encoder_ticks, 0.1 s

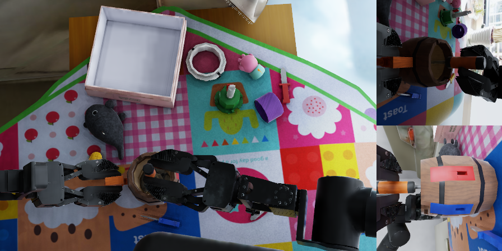R joints -36 -53 90 -115 144 9 4, 288 70 156, 32 91 -27, -94 33 1, 20. L joints -2 57 -36 -90 22 -18 -55, 288 153 67, 2 -88 -47, -100 -2 0, 16. Camera 144 16 1115, 23 -2 -97, -9 -100 0
1634,1450,3071,741,3690,2148,2098,20,2027,2693,1636,1029,2298,1841,1422,16

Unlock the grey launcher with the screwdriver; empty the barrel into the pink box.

1639,1455,3072,756,3695,2159,2095,0,2027,2693,1636,1029,2298,1841,1422,0
